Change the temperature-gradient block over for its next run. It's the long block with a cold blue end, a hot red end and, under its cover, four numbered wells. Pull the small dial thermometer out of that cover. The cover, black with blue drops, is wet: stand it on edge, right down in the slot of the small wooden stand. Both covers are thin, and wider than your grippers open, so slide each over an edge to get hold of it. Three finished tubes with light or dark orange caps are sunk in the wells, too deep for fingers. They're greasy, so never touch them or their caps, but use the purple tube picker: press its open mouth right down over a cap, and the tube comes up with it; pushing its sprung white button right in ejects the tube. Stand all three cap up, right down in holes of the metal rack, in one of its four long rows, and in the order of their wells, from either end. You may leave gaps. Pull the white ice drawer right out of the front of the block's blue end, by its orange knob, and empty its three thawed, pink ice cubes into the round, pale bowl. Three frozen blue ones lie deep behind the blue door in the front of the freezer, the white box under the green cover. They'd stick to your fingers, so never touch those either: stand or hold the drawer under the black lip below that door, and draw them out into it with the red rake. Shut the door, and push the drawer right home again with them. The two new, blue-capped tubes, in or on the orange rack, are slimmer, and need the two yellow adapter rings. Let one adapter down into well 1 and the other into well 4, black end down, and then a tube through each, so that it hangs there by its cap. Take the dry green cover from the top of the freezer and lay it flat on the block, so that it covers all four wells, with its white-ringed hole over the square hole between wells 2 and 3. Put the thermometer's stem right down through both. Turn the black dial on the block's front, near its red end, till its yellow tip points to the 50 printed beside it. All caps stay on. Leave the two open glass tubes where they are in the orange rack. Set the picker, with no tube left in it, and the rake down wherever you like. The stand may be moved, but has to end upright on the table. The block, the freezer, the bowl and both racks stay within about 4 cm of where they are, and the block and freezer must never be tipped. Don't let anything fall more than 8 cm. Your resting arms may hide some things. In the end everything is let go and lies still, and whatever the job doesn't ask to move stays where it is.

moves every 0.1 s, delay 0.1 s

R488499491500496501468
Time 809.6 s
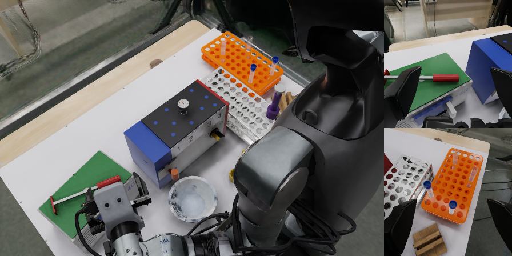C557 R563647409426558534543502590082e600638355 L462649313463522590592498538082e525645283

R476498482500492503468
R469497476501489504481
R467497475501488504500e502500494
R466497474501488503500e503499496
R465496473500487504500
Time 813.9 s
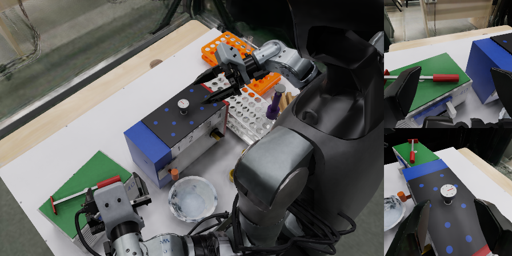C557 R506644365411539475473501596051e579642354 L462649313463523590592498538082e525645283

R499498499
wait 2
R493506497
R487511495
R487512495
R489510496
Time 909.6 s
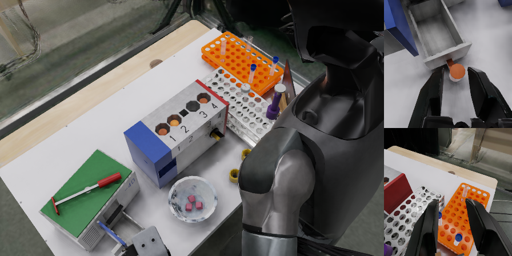C557 R555633409411538525528502596030e621612361 L477687293463567565587500549027e521621254

L501502496
L501502496
L501502496
L501502496
L501502496
L501502497
L500501498
hold
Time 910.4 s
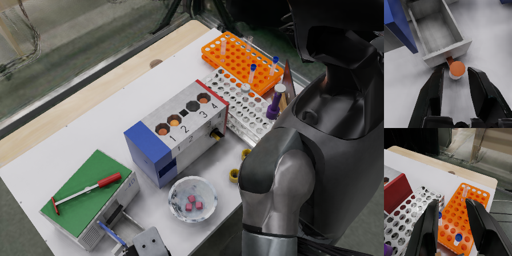C557 R555633409411538525528502596030e621612361 L477687292464567564587500549027e521621254

hold
L500500499500500500473
L500500499500500500473
L500500499500500500486
L500500499500500500485
L500500499500500500485
L502500502500498500490
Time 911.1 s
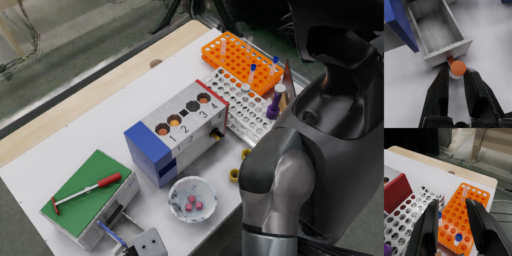C557 R555633409411538525528502596030e621612361 L477687292464568564587500549016e521621254

L503500504500497500490
L505500507500496499490
L505500508500496499490
L505500507500496499490
L506500507500496500490
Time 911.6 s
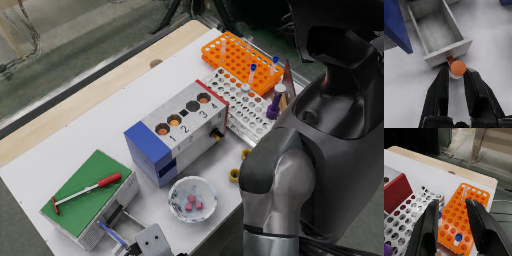C557 R555633409411538525528502596030e621612361 L478687294461568562585501553016e522620254

L504500505500497500490
L503500504
L502500502
hold
hold
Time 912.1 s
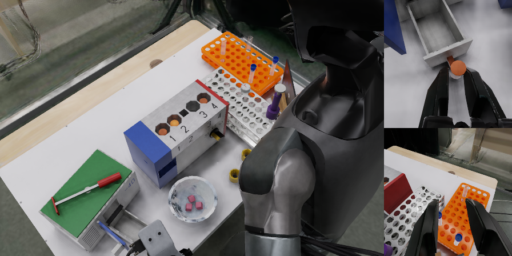C557 R555633409411538525528502596030e621612361 L479687295459568561583501556016e523620254

hold
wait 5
L499500501
L499500502
hold
hold
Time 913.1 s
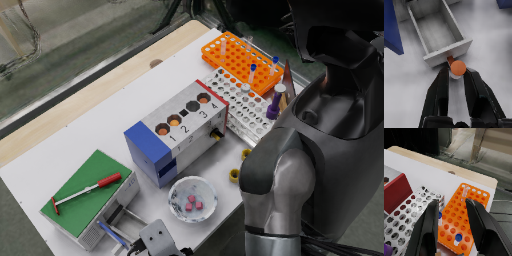C557 R555633409411538525528502596030e621612361 L480687295459568561583500556016e523620254

L499500501500500500514
L499500501500500500513
L499500501500500500510
hold
hold
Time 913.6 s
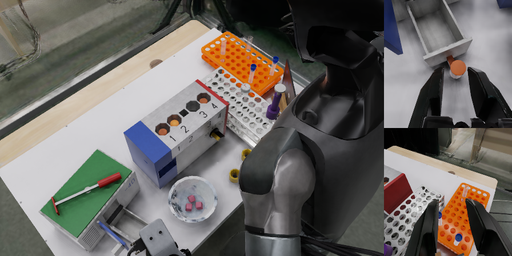C557 R555633409411538525528502596030e621612361 L480687296459568561583500556027e524620253

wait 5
L502485497
L504471494
L499464497501496502500
L492465506503493504500
L484473514503486507500
L479479517502482509500
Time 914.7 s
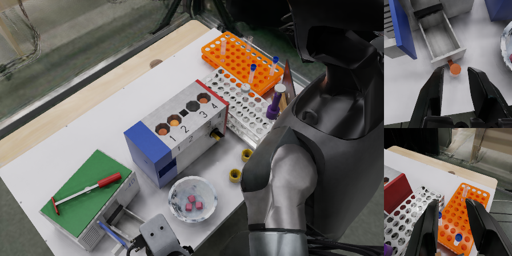C557 R555633409411538525528502596030e621612361 L480677295455567559581503559027e524612250

L477484518502478509500
L478486516502477508500
L481489513503477505500
L483491511503477502500
L483491509503477501500
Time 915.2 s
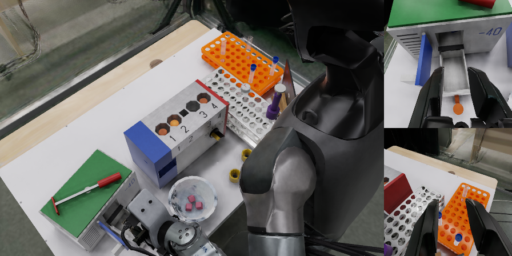C557 R555633409411538525528502596030e621612361 L470669302430557542557510582027e524619253

L484491508503477499500
L486492507504477498500
L487492507504477496500e495528522
L487492506504477495500e493528525
L487491506504477494500
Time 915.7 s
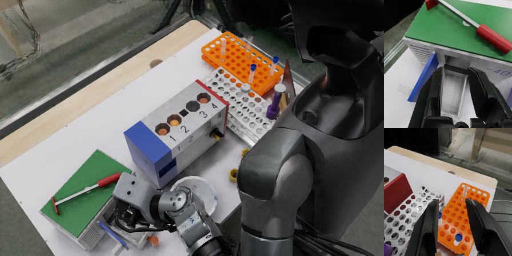C557 R555633409411538525528502596030e621612361 L463665307419556519525503597027e521630261

L488491506503478493500
L489493506503478492500
L490494506503478490500
L491494507503478489500
L492494509503479487500
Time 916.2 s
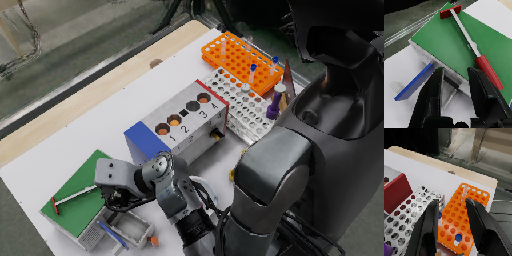C557 R555633409411538525528502596030e621612361 L457660311423564495491497600027e514639277

L494494511503480486500
L496495512503482486500
L500502500497483485500
L494499484490486489500e493480552
L499499498496490490500
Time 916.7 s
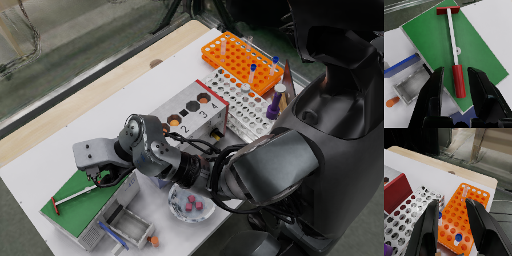C557 R555633409411538525528502596030e621612361 L454657317439577482463493593027e513642312

L499497506498494493500
L499497509499495495500
L499495512500496495500
L498493514501496496500
L498493513501497496500
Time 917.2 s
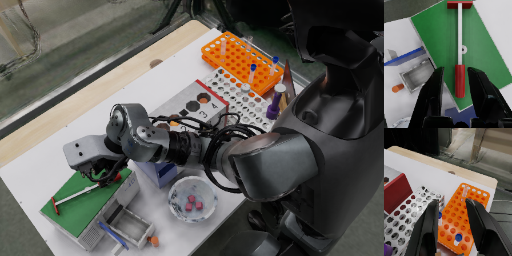C557 R555633409411538525528502596030e621612361 L453657318452583473451500587027e510636323

L498494511
L498494510
L498494509e501494508
L498493509501502502500
L497493509501502502500
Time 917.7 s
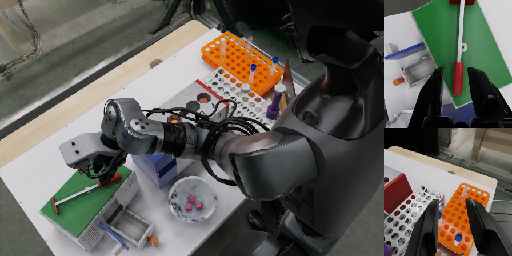C557 R555633409411538525528502596030e621612361 L454657319457586471448503585027e509633326

L496492508501502503500
L496491510502503503500
L496491510502503503500
L496491510502503503500
L496491510502502503500
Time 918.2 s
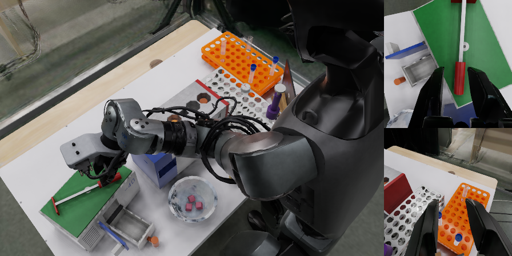C557 R555633409411538525528502596030e621612361 L454657318458586470448504585027e509633327

L496491510502502504500
L497493508501502503500
L497494508501502503500
L498495507
L498495507
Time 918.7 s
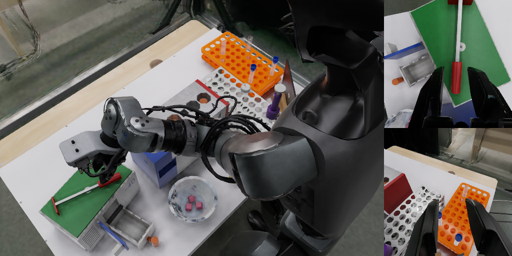C557 R555633409411538525528502596030e621612361 L453656319457585472448502585027e509632327

L498495506
L498495506
L498495506
L498495506
L498495506
L498495506
L498496505
L499497504
L499498502
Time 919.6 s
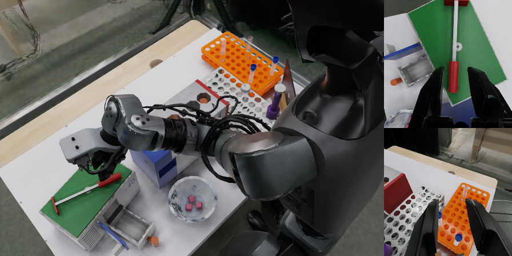C557 R555633409411538525528502596030e621612361 L453655320455585472449501586027e509632327

L499499502
L499499501
hold
L499508500
L499516499500501500500
L499517499
L499515500
L499513500e504500502
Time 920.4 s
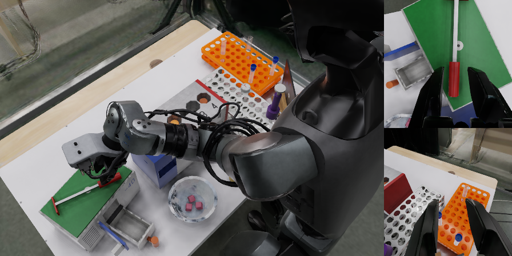C557 R555633409411538525528502596030e621612361 L453660320455585473450501586027e510634326

L499512499500501500500e504499504
L500511498
L500508497
L501508499
L501509499
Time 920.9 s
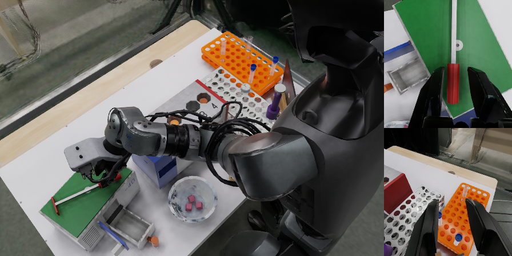C557 R555633409411538525528502596030e621612361 L452664320454585474451500587027e512635326

L501510499
L501507500
L501504501
L501502501
L501502500
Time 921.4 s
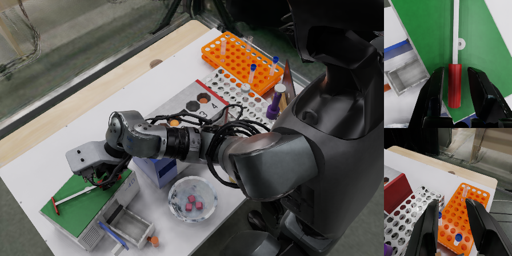C557 R555633409411538525528502596030e621612361 L452666320454585474450500587027e512635325

L501502499
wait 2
L501503499500500497500
L501505499501500495500
L501505499501500495500
L502503500501500497500
L501501502
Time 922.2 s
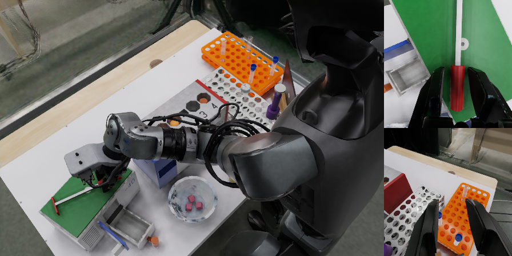C557 R555633409411538525528502596030e621612361 L452667319457586473450502587027e511635325

L501501502
L501501502
L501501502
L501501502
L501501502
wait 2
L500501501500501500473
